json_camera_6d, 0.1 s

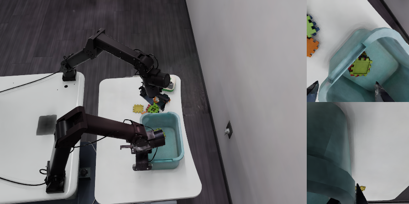R -51 198 1211, -3 26 97, -100 3 -4, 14. L 18 19 1276, 23 70 68, 70 37 -61, 67. Camera 1184, 0 -62 -79
{"right": {"position": [-0.051, 0.198, 1.211], "rotation": [0.040, 0.965, -0.258, -0.999, 0.032, -0.035], "gripper": 0.014}, "left": {"position": [0.018, 0.019, 1.276], "rotation": [0.681, -0.613, 0.401, 0.696, 0.371, -0.614], "gripper": 0.067}}

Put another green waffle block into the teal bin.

{"right": {"position": [-0.051, 0.200, 1.212], "rotation": [0.036, 0.963, -0.267, -0.999, 0.027, -0.036], "gripper": 0.010}, "left": {"position": [0.003, -0.020, 1.330], "rotation": [0.599, -0.639, 0.482, 0.794, 0.396, -0.462], "gripper": 0.068}}
